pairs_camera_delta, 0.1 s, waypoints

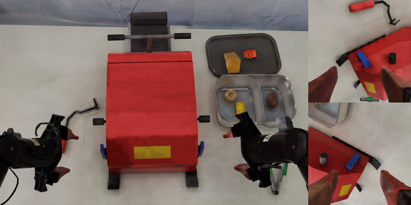R 187 111 858, -37 15 92, 29 95 -4, 69. L -199 117 855, 35 11 93, 23 -97 3, 69. Camera 985, 0 -44 -90

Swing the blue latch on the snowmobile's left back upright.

R: position x=+1 y=-3 z=+1 rotation rx=+0.7 ry=+0.2 rz=+0.5 grip=+1 | L: position x=+3 y=+3 z=-1 rotation rx=-0.6 ry=+0.4 rz=+0.8 grip=+1
